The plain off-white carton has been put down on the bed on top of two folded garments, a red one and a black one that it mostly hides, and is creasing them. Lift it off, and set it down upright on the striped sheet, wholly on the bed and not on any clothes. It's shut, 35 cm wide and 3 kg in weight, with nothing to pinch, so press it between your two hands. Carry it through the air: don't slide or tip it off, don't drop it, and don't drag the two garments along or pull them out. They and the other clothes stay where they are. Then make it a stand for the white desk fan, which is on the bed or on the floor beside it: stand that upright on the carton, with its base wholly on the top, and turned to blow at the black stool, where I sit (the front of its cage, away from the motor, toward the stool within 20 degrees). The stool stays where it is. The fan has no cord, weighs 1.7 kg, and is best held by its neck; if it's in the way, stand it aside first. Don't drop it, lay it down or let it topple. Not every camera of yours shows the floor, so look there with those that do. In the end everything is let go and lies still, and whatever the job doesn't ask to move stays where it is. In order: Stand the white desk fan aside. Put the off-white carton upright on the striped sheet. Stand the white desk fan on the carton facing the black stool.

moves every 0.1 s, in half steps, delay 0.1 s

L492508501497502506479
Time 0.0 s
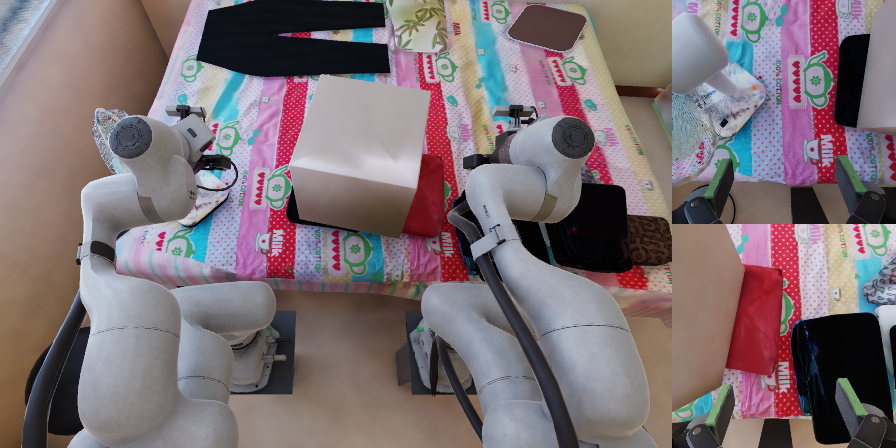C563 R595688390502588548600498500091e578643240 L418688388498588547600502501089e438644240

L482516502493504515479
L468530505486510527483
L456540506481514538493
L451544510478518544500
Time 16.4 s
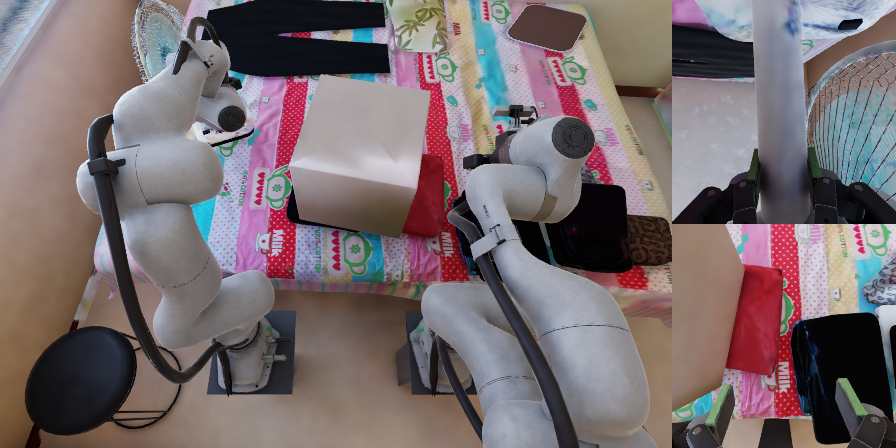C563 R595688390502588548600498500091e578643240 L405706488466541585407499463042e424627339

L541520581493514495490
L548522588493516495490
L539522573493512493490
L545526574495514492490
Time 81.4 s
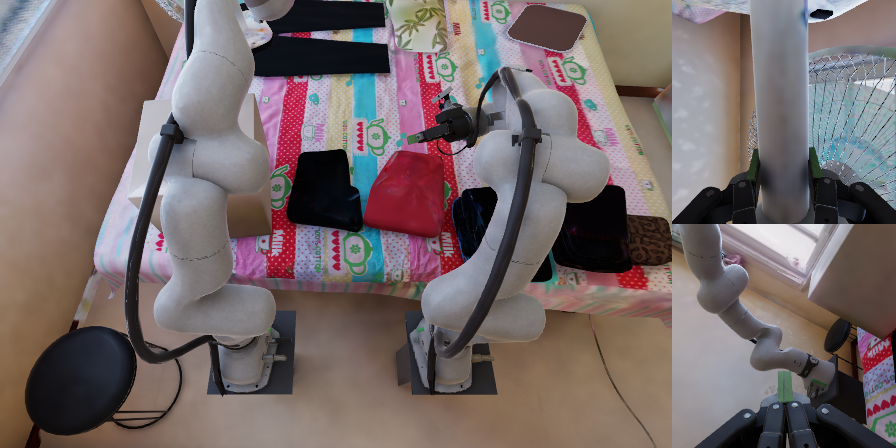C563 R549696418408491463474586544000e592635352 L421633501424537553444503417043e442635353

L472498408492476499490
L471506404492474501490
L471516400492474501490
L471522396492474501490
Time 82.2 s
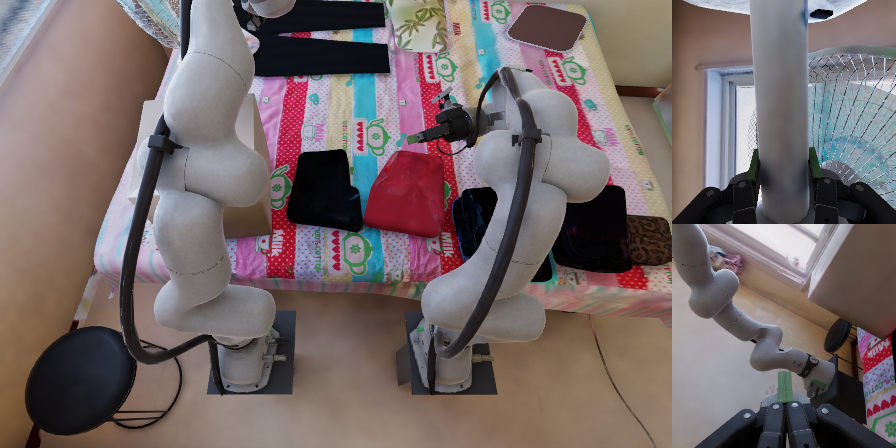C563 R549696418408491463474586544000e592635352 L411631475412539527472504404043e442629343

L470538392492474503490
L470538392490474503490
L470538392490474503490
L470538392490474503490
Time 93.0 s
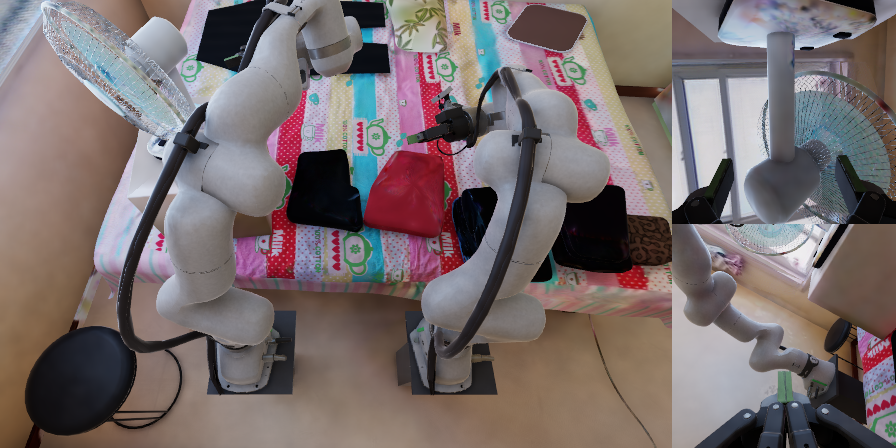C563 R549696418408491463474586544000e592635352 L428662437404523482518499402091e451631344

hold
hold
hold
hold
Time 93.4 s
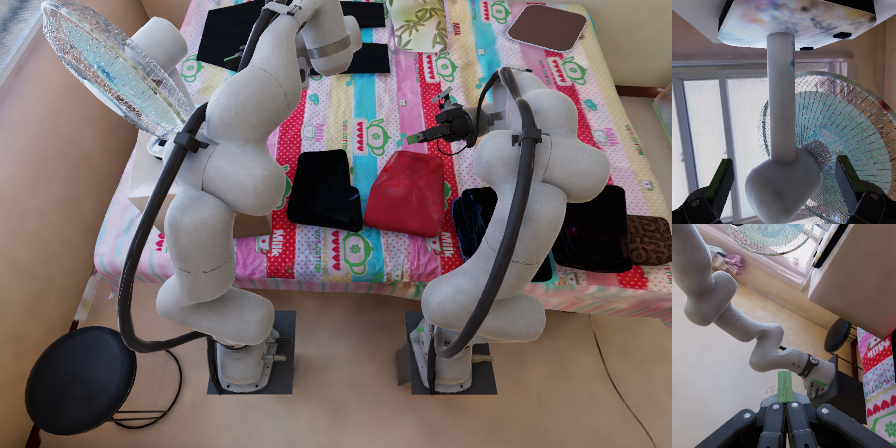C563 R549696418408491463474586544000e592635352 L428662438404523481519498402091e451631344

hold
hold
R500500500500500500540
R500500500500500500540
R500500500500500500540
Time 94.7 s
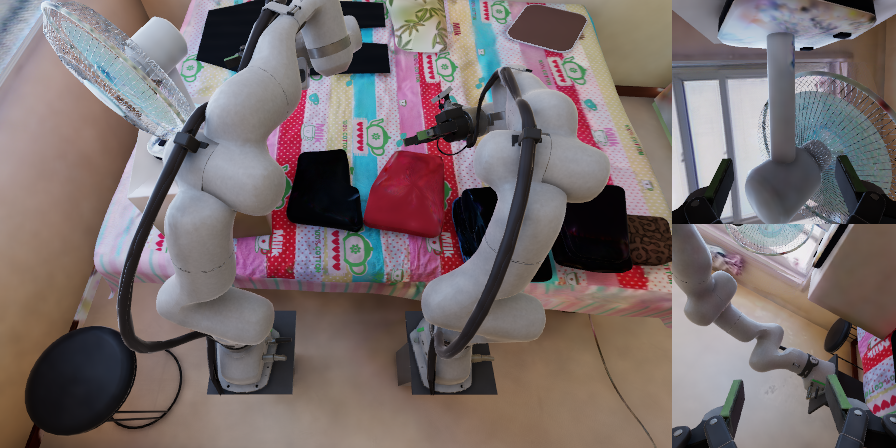C563 R549696418408491463474586544085e592635352 L428662438404523481519498402091e451631344

R500500500500500500505
hold
hold
hold
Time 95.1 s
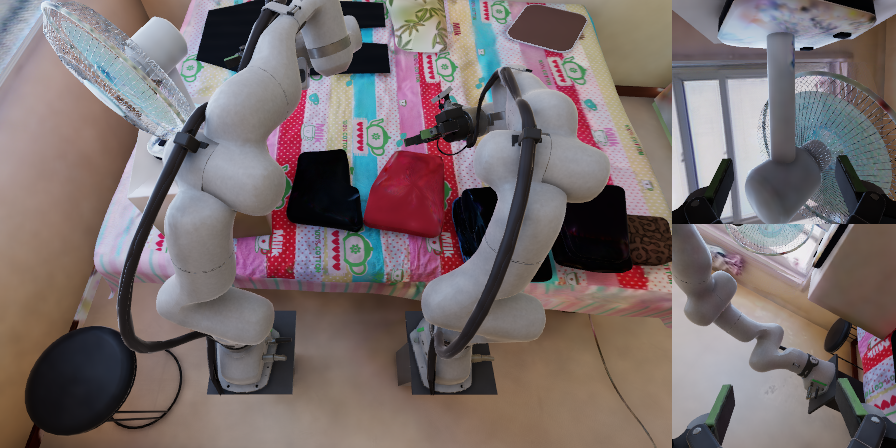C563 R549696418408491463474586544091e592635352 L428662438404523481519498402091e451631344

hold
hold
hold
hold
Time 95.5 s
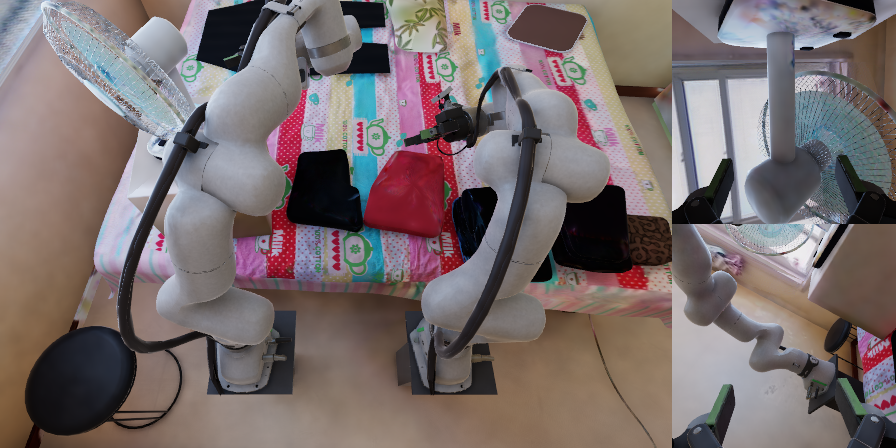C563 R549696418408491463474586544091e592635352 L428662438404523482519498402091e451631344

hold
hold
hold
hold
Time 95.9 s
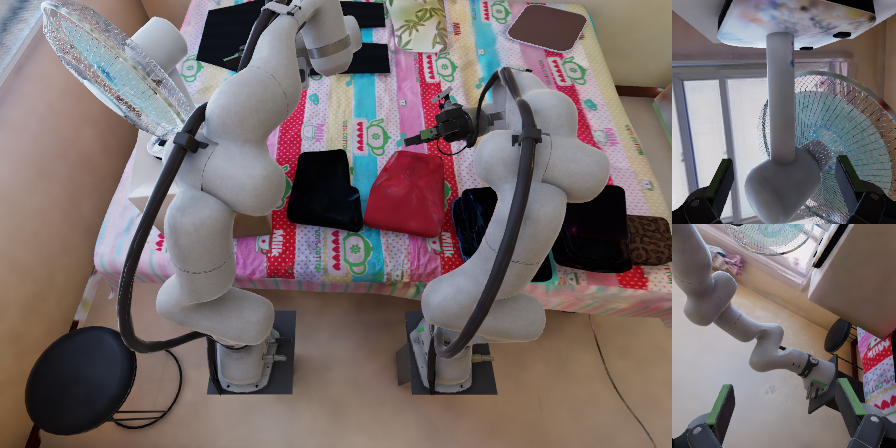C563 R549696418408491463474586544091e592635352 L428662437404523481519498402091e451631344

hold
hold
hold
hold
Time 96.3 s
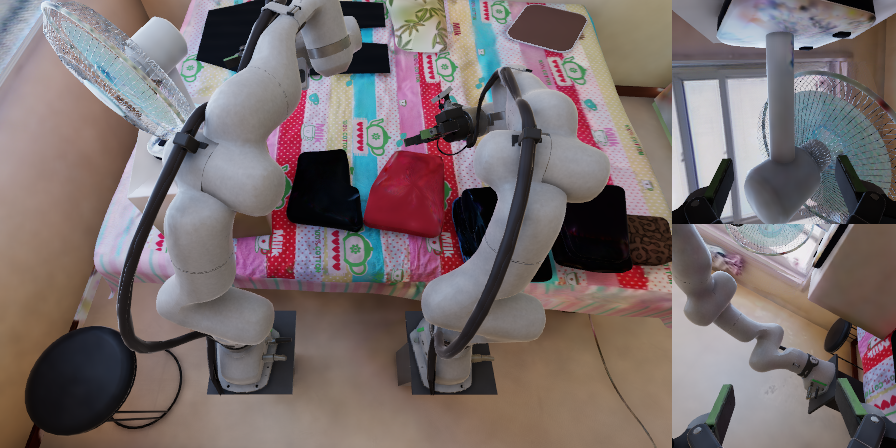C563 R549696418408491463474586544091e592635352 L428662437404523481519498402091e451631344

done
